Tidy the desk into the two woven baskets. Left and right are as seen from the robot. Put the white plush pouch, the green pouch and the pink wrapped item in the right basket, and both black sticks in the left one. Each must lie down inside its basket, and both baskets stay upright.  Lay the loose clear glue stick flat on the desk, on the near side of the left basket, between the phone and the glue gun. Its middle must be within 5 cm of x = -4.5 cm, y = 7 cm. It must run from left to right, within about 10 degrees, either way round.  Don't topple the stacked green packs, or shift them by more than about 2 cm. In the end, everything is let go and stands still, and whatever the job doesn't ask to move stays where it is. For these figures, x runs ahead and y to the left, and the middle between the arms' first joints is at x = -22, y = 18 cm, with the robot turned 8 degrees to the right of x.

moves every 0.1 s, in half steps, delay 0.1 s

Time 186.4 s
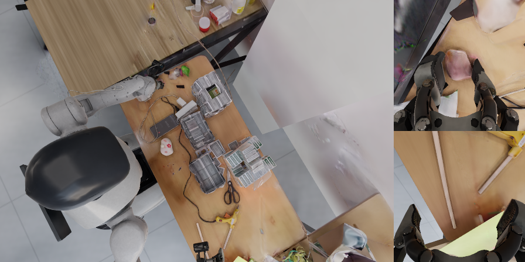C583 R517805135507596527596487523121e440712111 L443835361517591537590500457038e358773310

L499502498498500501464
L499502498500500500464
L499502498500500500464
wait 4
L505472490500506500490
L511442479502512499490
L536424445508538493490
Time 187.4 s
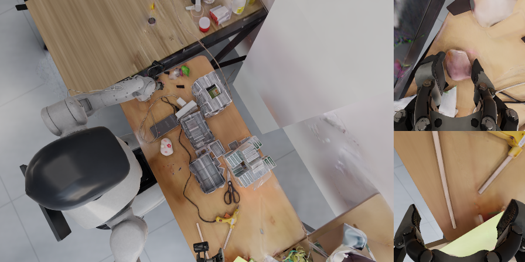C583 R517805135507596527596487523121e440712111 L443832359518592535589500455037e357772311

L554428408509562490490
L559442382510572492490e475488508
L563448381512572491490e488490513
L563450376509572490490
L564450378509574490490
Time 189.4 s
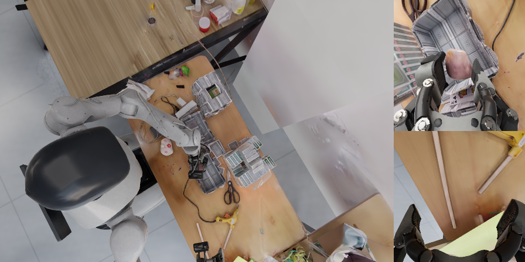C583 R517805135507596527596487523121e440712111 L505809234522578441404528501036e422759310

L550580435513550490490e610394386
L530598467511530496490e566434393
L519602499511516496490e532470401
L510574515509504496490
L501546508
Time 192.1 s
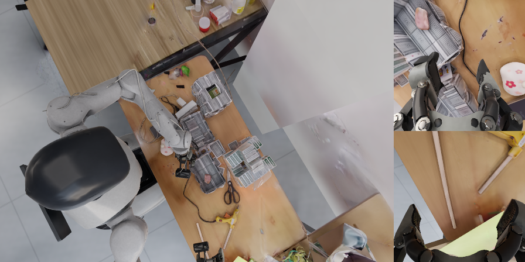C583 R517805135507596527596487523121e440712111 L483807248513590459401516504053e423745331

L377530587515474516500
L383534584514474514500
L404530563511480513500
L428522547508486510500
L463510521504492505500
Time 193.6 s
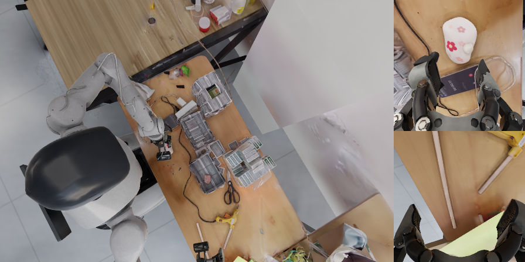C583 R517805135507596527596487523121e440712111 L453814270509596475402504481053e400744346

L500538496500498500540
L498552494500498500530
L499554492500498500511
L498562490
L501566487
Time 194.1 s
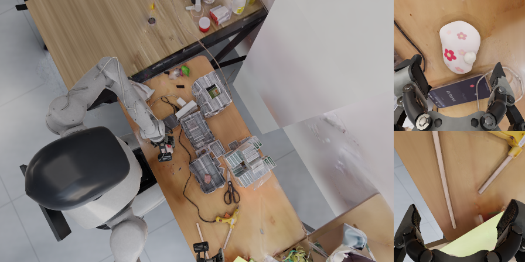C583 R517805135507596527596487523121e440712111 L454825268511596475402506480095e400748344

L500554489
L501538491
L501518497
L500506500
hold
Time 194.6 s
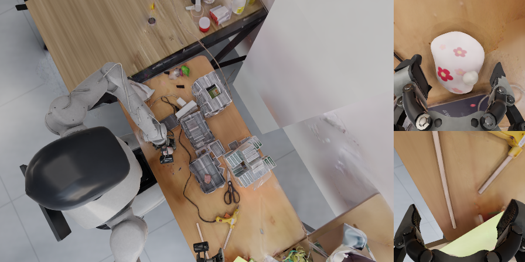C583 R517805135507596527596487523121e440712111 L454835266510596475402505480095e401752340

hold
L501500502500500500460
L501500502500500500460
L501500502500500500460
L501500502500500500460
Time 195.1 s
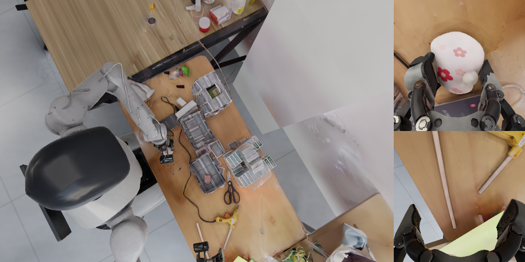C583 R517805135507596527596487523121e440712111 L454835266510596475402505480060e401752340

L501500502500500500460
L501500502500500500460
L501500502500500500460
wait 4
L504466499
L507432497
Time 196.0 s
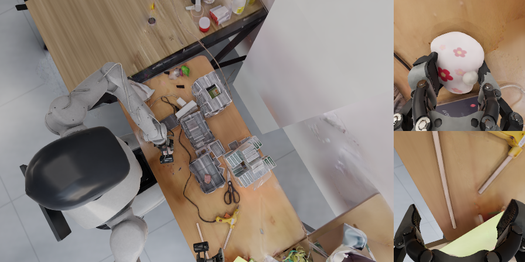C583 R517805135507596527596487523121e440712111 L454834266509596475402504480055e402752340

L546404475497492497490
L577398461494486496490
L610414442492484495490
L625438436492480495490
L630460432492478495490
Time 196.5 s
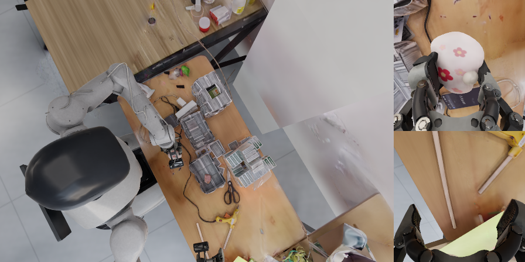C583 R517805135507596527596487523121e440712111 L470814258513595472405504469055e413749335

L630472432492478495490
L630490432492478497490
L629504430492478497490
L607542443492480497490
L583572455495484498490
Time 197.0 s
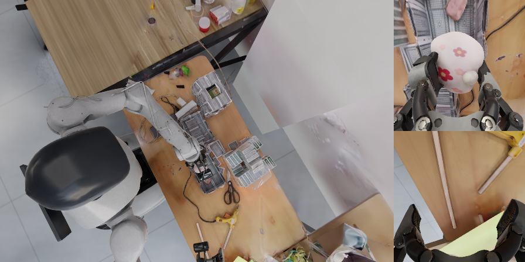C583 R517805135507596527596487523121e440712111 L504811241523592469413505451055e431749315

L536592477499492503490
L505592490
L493570498
L492548497
L497520493
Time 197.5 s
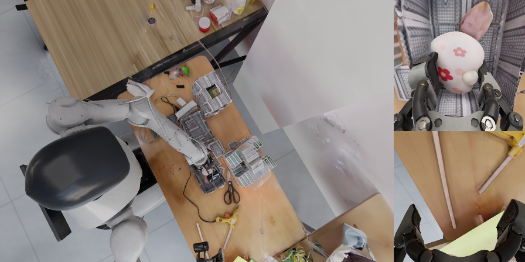C583 R517805135507596527596487523121e440712111 L511830238525592469416504446055e434751302

L496508495
L498500494
L498500494
L498500494
L498500494
L499500496
hold
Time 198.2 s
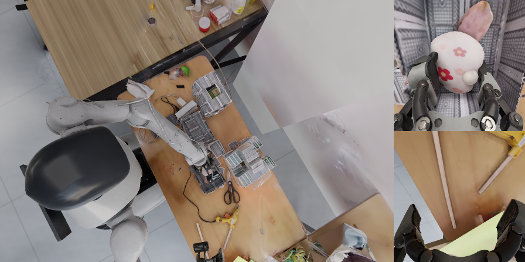C583 R517805135507596527596487523121e440712111 L511831237524592469416504446055e434752300

hold
hold
L500500500500500500514
L500500500500500500511
L500500500500500500509
hold
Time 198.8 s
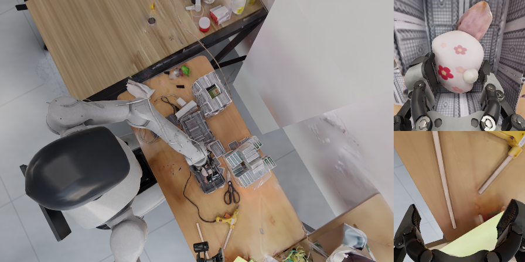C583 R517805135507596527596487523121e440712111 L511832237524592469416504446064e434752300

hold
hold
hold
L500468500
L498434501
L491400525499498496500
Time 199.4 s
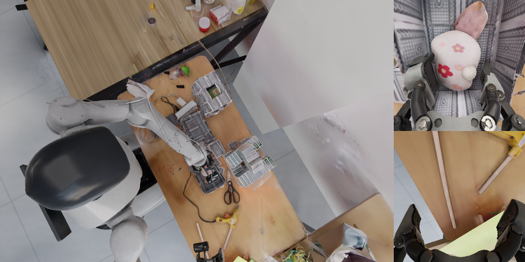C583 R517805135507596527596487523121e440712111 L510828236524592469416503446065e433752303

L477386552499494496500
L452420587497490499500
L435456609495488498500
L420486626496486500500e396518607
L418492624496486500500e387512596
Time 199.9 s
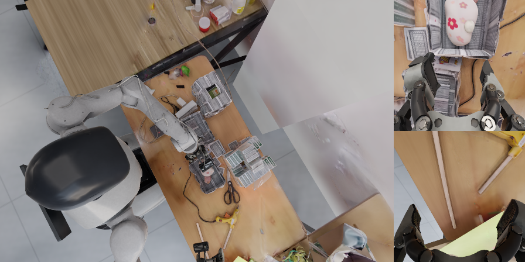C583 R517805135507596527596487523121e440712111 L499809255527591468420503440065e422750325

L421494623496486500500
L424494624496486501500
L430494628498486501500
L436492632497484499500
L445492640496484500500e386464543
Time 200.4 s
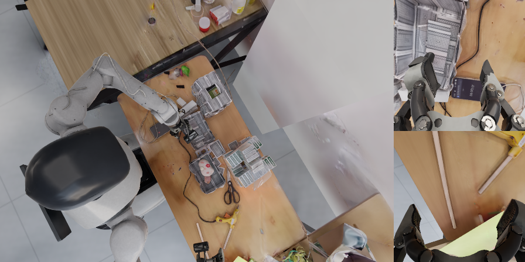C583 R517805135507596527596487523121e440712111 L480807286531589468427501431065e394747345

L453494643496484501500e398462531
L464494645498482501500
L472494648497484499500
L482494651497484499500
L488494655498482501500
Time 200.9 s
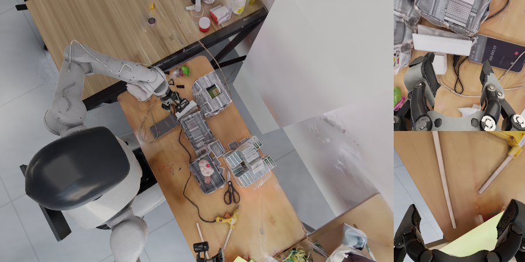C583 R517805135507596527596487523121e440712111 L470806320536588468436498423065e373737353

L498492653498482501500
L507488656497482499500
L511488655497484499500e520504501
L512490652497484499500e535510501
L516504644497482499500
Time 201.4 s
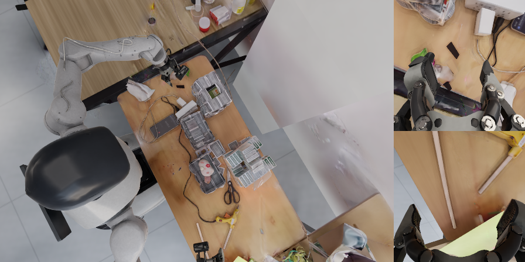C583 R517805135507596527596487523121e440712111 L469805358539587469446495416065e372732355

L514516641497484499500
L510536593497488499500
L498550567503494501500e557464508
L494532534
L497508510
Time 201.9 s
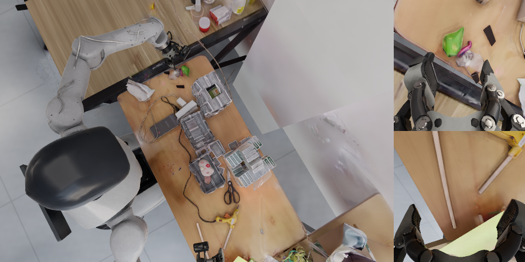C583 R517805135507596527596487523121e440712111 L471813380543586471453493412065e385728356

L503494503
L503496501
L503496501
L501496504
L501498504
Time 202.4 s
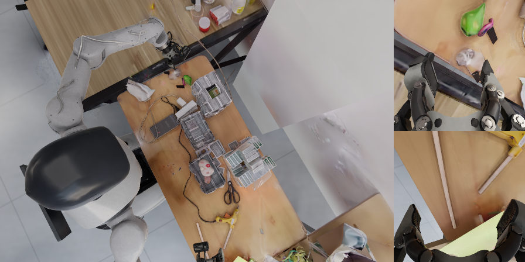C583 R517805135507596527596487523121e440712111 L471813381542586471453493412065e387728356

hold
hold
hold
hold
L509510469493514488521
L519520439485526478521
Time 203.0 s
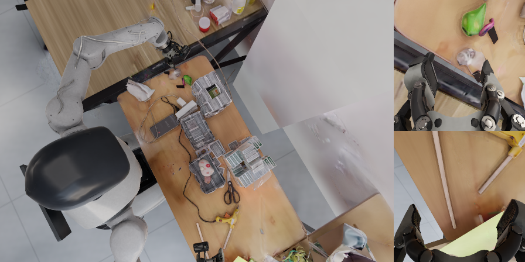C583 R517805135507596527596487523121e440712111 L472813380544584470452494413068e388728356

L521546434487526484513
L526566440494518490500
L532572449496508495500
L527574459
L522556474
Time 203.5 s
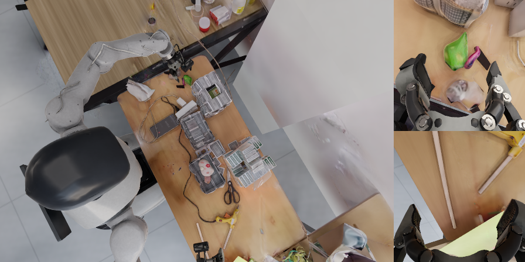C583 R517805135507596527596487523121e440712111 L481825366549576457438494421085e398732353

L514542480
L503522492e523508487
L499510496e511498496
L495502504
hold
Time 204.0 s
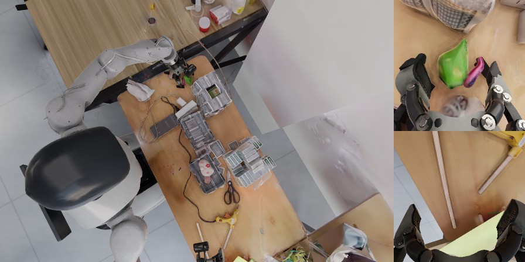C583 R517805135507596527596487523121e440712111 L483831363548576456438494421085e405736348

hold
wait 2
L500500500500500500460
L500500500500500500460
L500500500500500500460
L500500500500500500460
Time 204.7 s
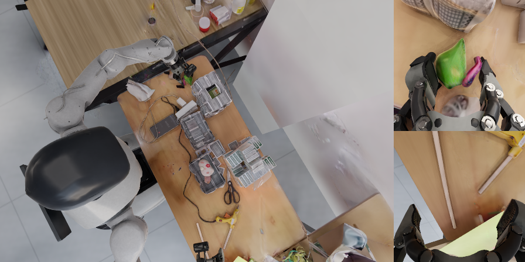C583 R517805135507596527596487523121e440712111 L483831363548576456439494421061e405736348

L500500500500500500460
L500500500500500500460
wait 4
L500468500
L500436500
L500390496
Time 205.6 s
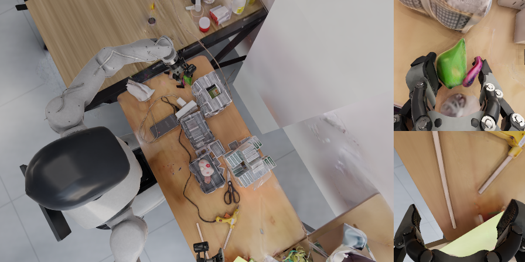C583 R517805135507596527596487523121e440712111 L482828362547577456438493421060e401733351

L494366485
L466388447
L440424412500502496490
L414468385499504498490
L413488382500504496490
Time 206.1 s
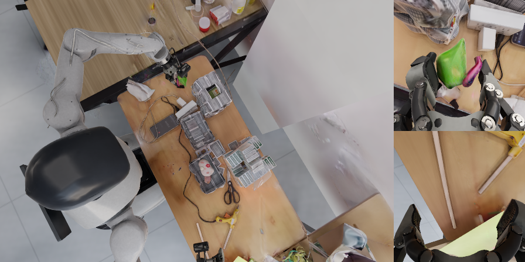C583 R517805135507596527596487523121e440712111 L474805351549576458439495421060e379717359

L424500371
L434504363499504498490
L465502355500504496490
L489504352501504497490
L519502351501506497490e537540503
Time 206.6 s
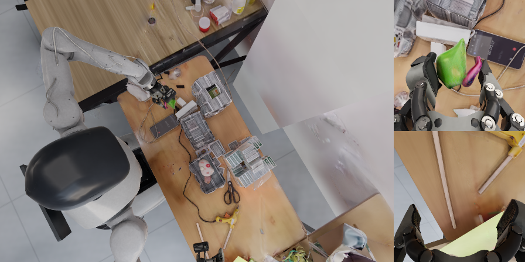C583 R517805135507596527596487523121e440712111 L462804319552575460439500421060e365715358

L534502351500506496490e563556501
L552500357498506494490
L559502361499506496490
L572500371500504496490
L575502374500506496490
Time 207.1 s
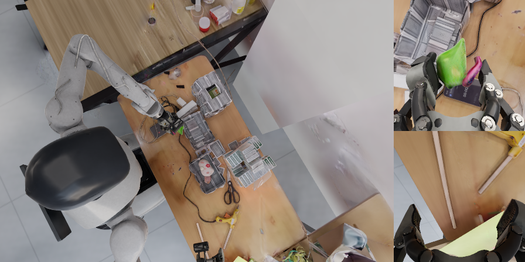C583 R517805135507596527596487523121e440712111 L474805285554574460437504423060e384727356

L582502380502504495490e610574446
L585502381e604574431
L586500380499502496490
L590500383500504494490
L589502386502502495490
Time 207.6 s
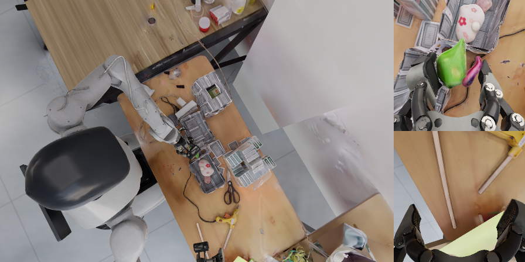C583 R517805135507596527596487523121e440712111 L496805255556572460435508425060e412742341

L589502388503502497490e582536391
L589502386502502495490e572534382
L587508387500500496490
L568542409
L553570432501500497490
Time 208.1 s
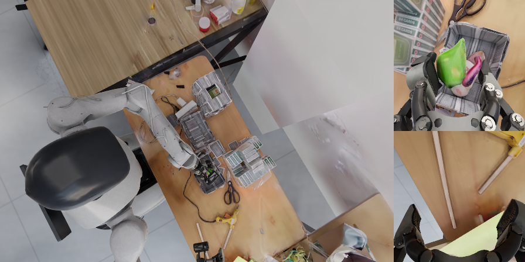C583 R517805135507596527596487523121e440712111 L519807227559571460434513426059e432748314

L523594470
L501592491
L494570502
L494548500e486522475
L497522497e490516485
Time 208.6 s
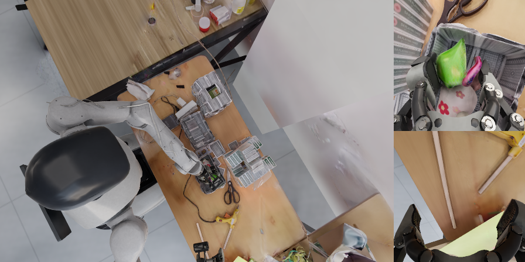C583 R517805135507596527596487523121e440712111 L524825222559571461434515426059e434753299

L497510497
L499500496
L499500496
hold
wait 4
L500500500500502500514
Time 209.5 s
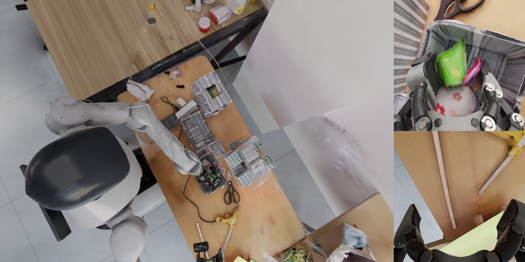C583 R517805135507596527596487523121e440712111 L523827221559571461434514426059e432755297

L500500500500500500512
L501500502500500500509
hold
hold
hold
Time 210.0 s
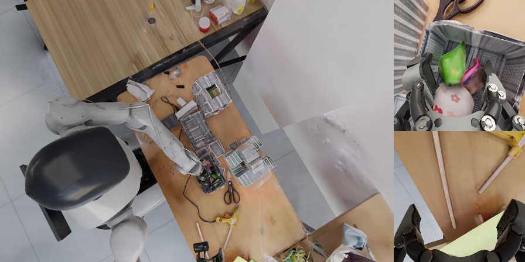C583 R517805135507596527596487523121e440712111 L523827221559571460434514426069e432754299

hold
L499468503
L496436506
L471416537503502503500
L443418567507506508500
L424444592508508510500
L414468600508508510500e442494604
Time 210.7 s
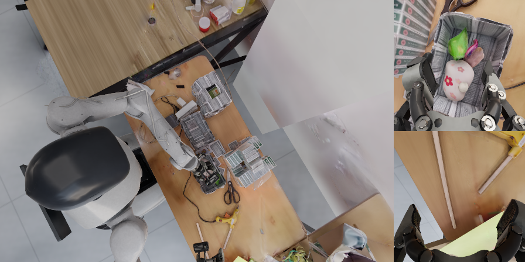C583 R517805135507596527596487523121e440712111 L514813230554575462431513429069e430751314

L407486607511508513500e428496597
L406488605510508513500
L411488608510508513500
L419490617511508513500
L430492624511508513500e419470568
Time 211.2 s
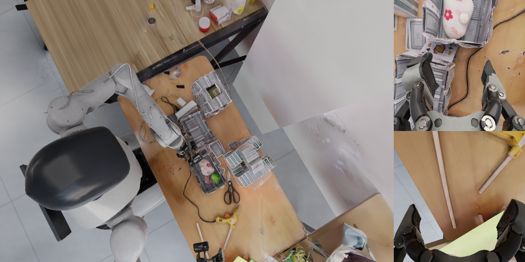C583 R517805135507596527596487523121e440712111 L491809257541584465424510436069e413746338

L439496629511506513500e417472558
L446500631510504513500
L449504634512506515500
L463504641513506512500
L470504643511506513500
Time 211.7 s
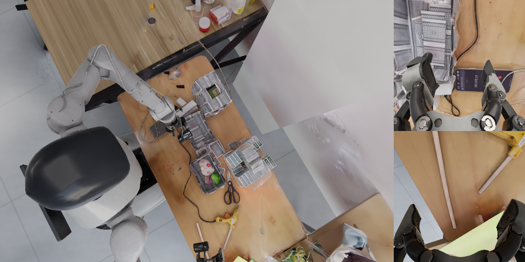C583 R517805135507596527596487523121e440712111 L475809290527592471418506443069e395737351

L473508646512506515500e457476517
L479508645513506512500e466484511
L483512644511504513500
L484516646511504513500
L492512645511504513500
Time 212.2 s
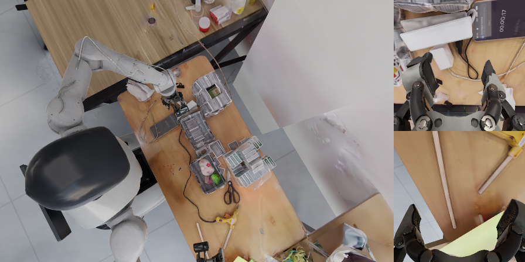C583 R517805135507596527596487523121e440712111 L468812326513597478413501451069e387729356

L493512640511504513500
L499510608510502509500
L497506581507502508500
L498500544504502505500
L497498525
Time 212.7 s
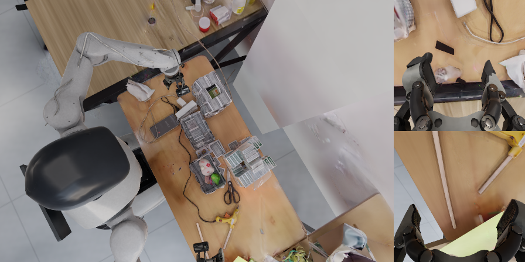C583 R517805135507596527596487523121e440712111 L466815352504599484411496454069e393720357

hold
hold
hold
L509528501501510502465
L514556503500520504465
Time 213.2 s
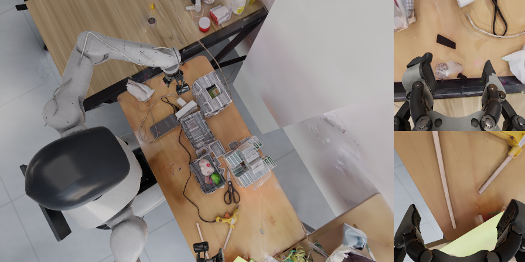C583 R517805135507596527596487523121e440712111 L467815354504599485411496455064e395719357

L511574506500522506476
L511578511500520506494
L503568501500510504500e552524473
L494554496
L493532498
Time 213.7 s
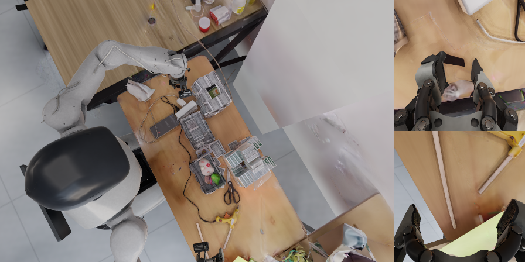C583 R517805135507596527596487523121e440712111 L470832354499599484405493468035e410721351

L496522500
L498512501e517494493
L497508499e513492495
L494508500
L493508498
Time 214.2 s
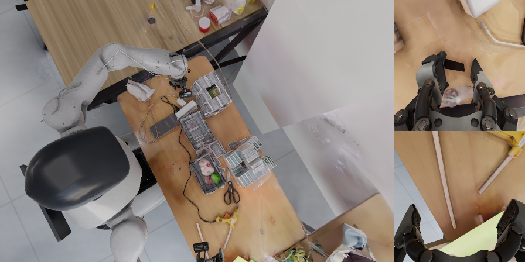C583 R517805135507596527596487523121e440712111 L471834354499599484405493468034e413721350

L493508498
L493508498
L493508498
L493508498
L487508501
L483510500
L475512501
L468512502e501484502
L459512505e500478504
